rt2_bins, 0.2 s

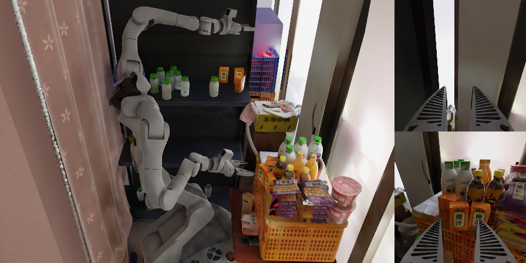R 513 -153 432, 92 -6 -39, -6 -100 1, 76. L 764 375 1016, 95 22 -22, 23 -97 2, 58. Camera -281 -1383 1661, 31 77 -56, 93 -37 0

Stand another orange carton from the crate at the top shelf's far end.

0 131 130 128 130 126 126 90 135 129 157 130 122 122 129
